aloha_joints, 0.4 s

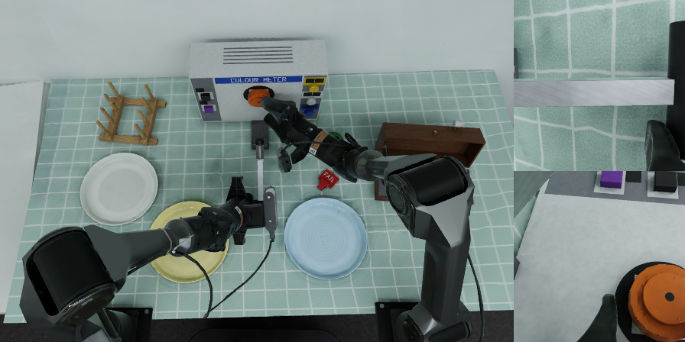R joints 20 124 -59 -35 -61 -82, 453 -15 120, 63 77 -9, 0 11 99, 65. L joints -54 102 -44 65 17 -23, 263 32 33, 48 -23 -85, -87 -1 -49, 18. Camera 3 -5 858, 38 2 -92, 0 -100 -2
[-0.934, 1.774, -0.773, 1.127, 0.296, -0.399, 0.18, 0.351, 2.164, -1.027, -0.608, -1.058, -1.435, 0.65]

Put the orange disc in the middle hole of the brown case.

[-0.932, 1.777, -0.772, 1.106, 0.285, -0.384, 0.00, 0.367, 2.216, -1.127, -0.599, -1.036, -1.405, 0.66]
